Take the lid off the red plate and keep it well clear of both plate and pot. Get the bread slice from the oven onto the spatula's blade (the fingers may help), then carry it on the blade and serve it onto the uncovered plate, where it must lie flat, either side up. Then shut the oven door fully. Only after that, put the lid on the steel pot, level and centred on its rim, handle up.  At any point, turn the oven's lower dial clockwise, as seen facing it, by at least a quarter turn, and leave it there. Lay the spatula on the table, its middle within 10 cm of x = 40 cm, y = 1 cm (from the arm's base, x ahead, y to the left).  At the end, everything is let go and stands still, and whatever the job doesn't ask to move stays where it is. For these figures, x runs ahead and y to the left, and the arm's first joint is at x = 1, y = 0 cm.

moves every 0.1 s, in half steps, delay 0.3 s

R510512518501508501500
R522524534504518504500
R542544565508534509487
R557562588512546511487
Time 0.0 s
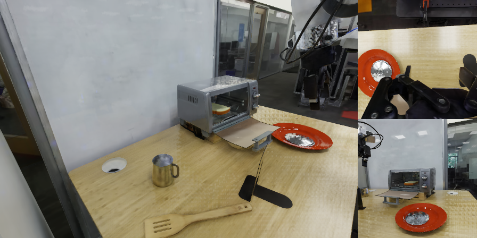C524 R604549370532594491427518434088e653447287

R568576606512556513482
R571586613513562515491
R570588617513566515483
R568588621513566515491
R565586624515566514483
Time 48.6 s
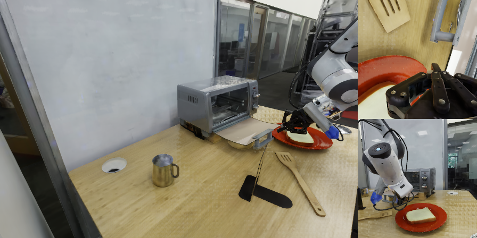C524 R611597425445574539440432543000e641462327

R452386548524512530500
R449402554524512527500
R444416563525514526500
R438426572525514526500
R433442578524514524500
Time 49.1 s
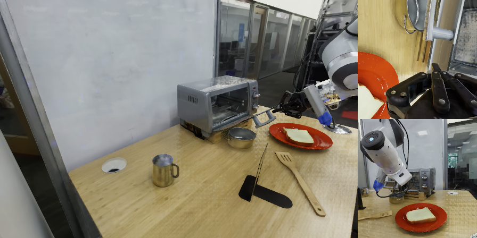C524 R605576434437557553457418538000e644457320

R430458581523514523500
R432480580519514518500
R432498580516512515500
R438512572511508509500
R442522565507506505500
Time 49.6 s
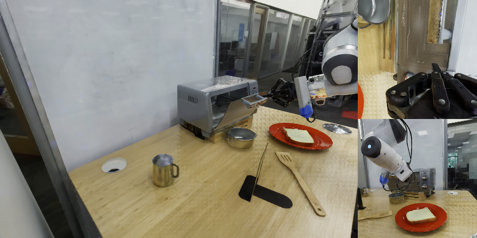C524 R597563444435538566474408528000e644457320

R450528555
R453530547
R463530536
R467530526
R472530520
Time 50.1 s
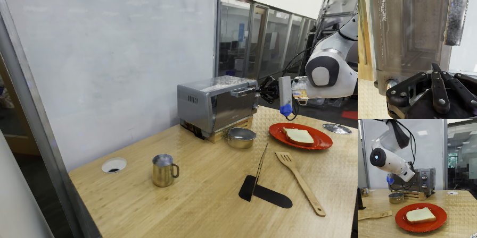C524 R588560456437526573483404520000e639462327

R473530518
R477528513
R481528509495500497500
R484528503495500497500
R486528502495500497500
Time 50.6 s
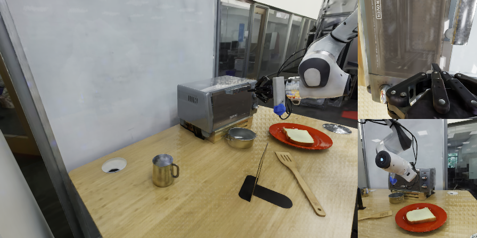C524 R585560461437525573483403519000e637465330

R484528501495500497500
R486528499495500497500
R487524501495500497500
R490518501495502497500
R493510501
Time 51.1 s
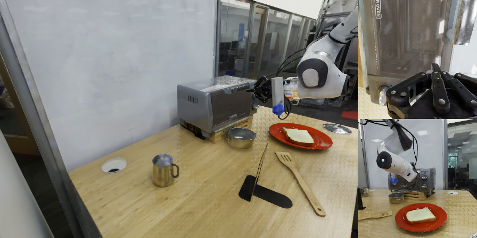C524 R584561461437525573483403518000e637465331

R491508502
R491506502
R491506502
R491506502
R491506502
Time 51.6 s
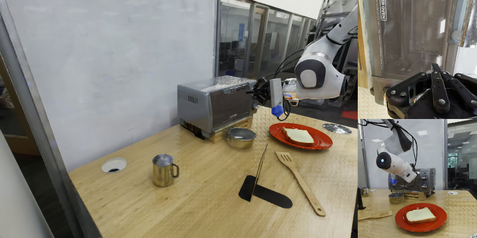C524 R584563461438527573482404520000e636466332

R491506502
R491506502
R491506502
R491506502
R491506502
R512512489500500503514
R532516479501502501505
R560526465504504504509
R588526454508504509500
R609536457512506513517
R620544463515506516512
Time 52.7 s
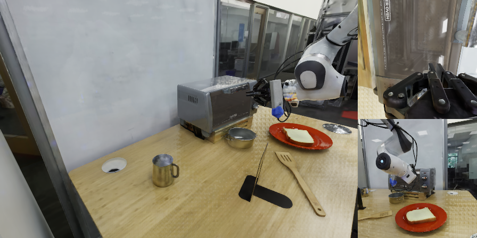C524 R585565460438528573482404522009e636466332

R609558484514506519521
R593570503516504521513
R554562527513504518516
R521552545512502513507
R493526552508500509500
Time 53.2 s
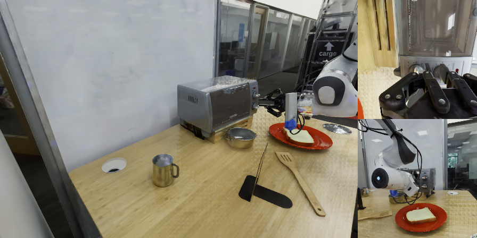C524 R602576457439521577490402518029e640469336

R476504551508498506500
R476490543507498505500
R480486534504500504500
R490488522
R498490510e510500502
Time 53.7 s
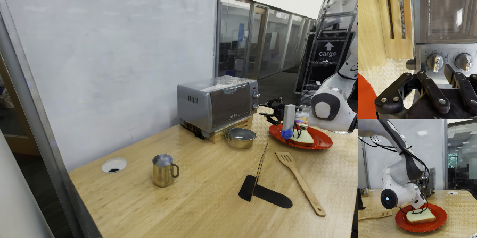C524 R605586463440515578495401515041e640478346

R505492503e511496501
R510490499
R513488499
R513488499
R511488498
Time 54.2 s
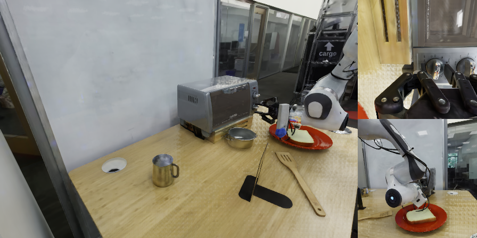C524 R601586468439513578496401513041e639481347

R507490496
R502490496
R498490494
R496490493
R498492491
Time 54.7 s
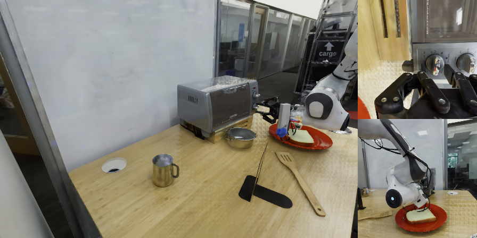C524 R603586468440513579497401514041e640481348

R500496492
R500500492
R500502492
R500502494
hold
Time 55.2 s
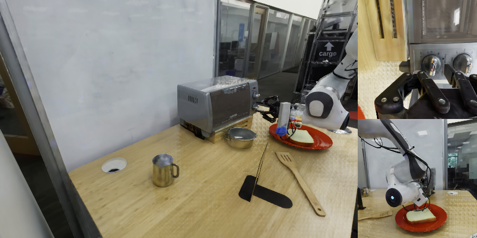C524 R603584468440512579497401513041e640481347

hold
hold
hold
R496502501497500505500
R491506502495502510500
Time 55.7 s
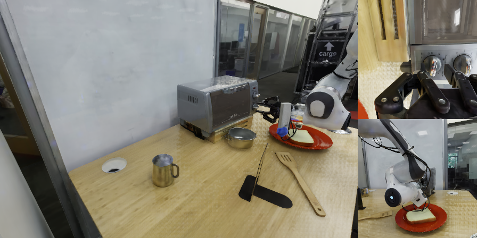C524 R603585467439513579497401514041e640480347

R491504502495500507460
R493504504497500505460
R496504504498500504463
R496504504500500503472
R496504504501500501482
R497502505501500501486
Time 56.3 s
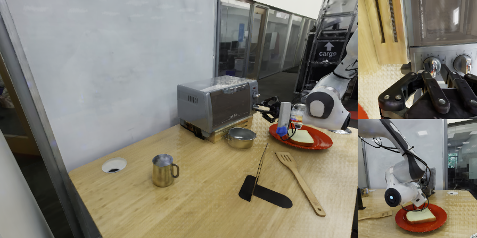C524 R602585467439513578500401516023e640480347

R495502507486504520486
R495502507472506538486
R495502507454510563490
R495502507442512579490
R495502507433514590490
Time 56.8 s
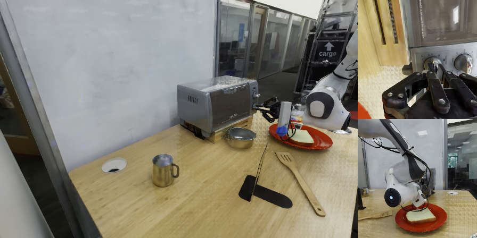C524 R602585467439513578502402518014e641480347

R495502507428514594490
R495502507427514595490e543504510
R494502505424514595490e543506510
R494504505425514596490
R494504505425514596490
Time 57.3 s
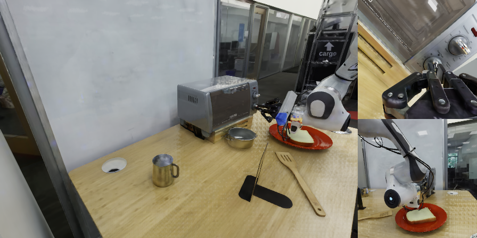C524 R602585467440511579548426547014e645480348

R494504505425514596490
R491504505427514595490
R491504505437510580490
R491504505451508565490
R491502505469504541490
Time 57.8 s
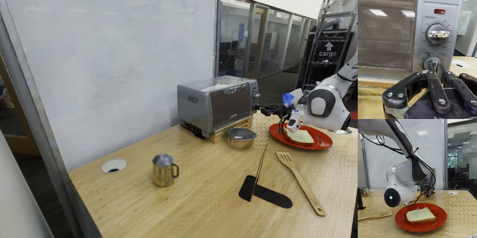C524 R603585467440512579580502560014e653480349

R491502505482502524490
R490502504491502511490
R490502504495500507490
R490502504
R490502504
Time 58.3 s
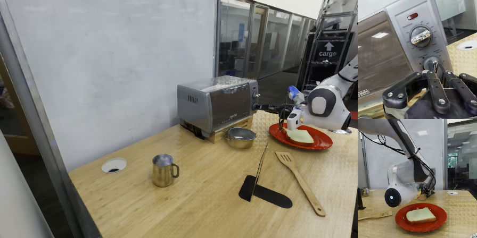C524 R603585467440512579576541551014e657481349

R490502504
R490502504
R490502504
R491502505
R490502504
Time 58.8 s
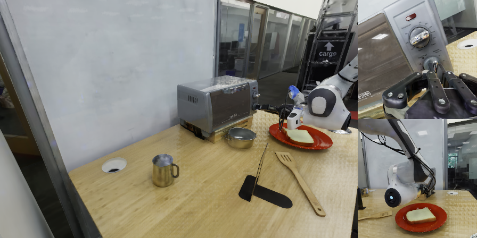C524 R603585467440512579575543550014e657481349

R491502505
R491502505
R496500501
R501500499
R501500499500500500514
R500500497500500500513
R517496477500498497513
R538496458500500497505
R571494439501494483500
R596484425504490472500
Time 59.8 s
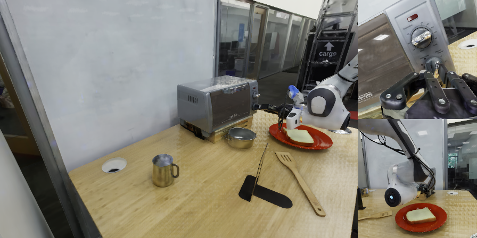C524 R602584467439512579574544551024e658481349

R626472434509478447500
R643464444513470427500
R651460456515464409500
R648458465517460402500
R642462467517458399500
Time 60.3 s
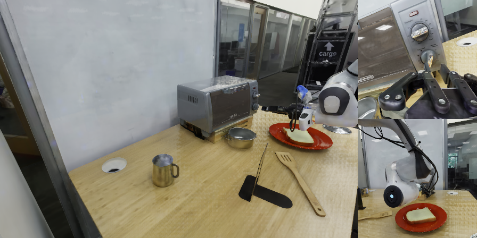C524 R609585461435517574574536556027e660477346

R638470471517456402500
R637480474515452403500
R639490475514448404500
R644502479510444408500
R647510479507440411500
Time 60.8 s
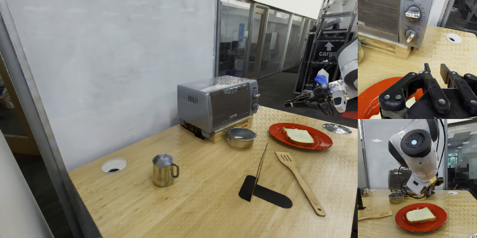C524 R637578458438553557559484579027e661466336

R650518479502438415500
R650524479499434418500
R651534480495432419500
R654544483490428420500
R657556483486424421500
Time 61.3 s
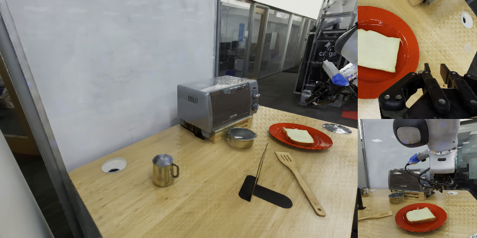C524 R662577456460582541507458591027e660464333

R658564485483422424500
R650562485481428431500
R640558485481434437500
R614546487482448449500
R590536487485458459500
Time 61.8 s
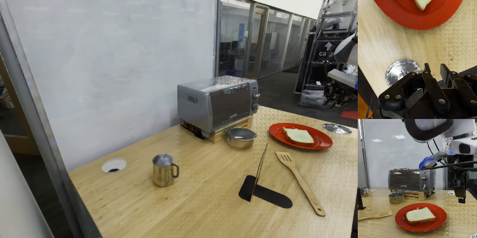C524 R688582454492596525449474582027e659467337

R562524488489474475500
R543514485492484485500
R534508484493490493500
R531506481493494495500
R531506481495494497500
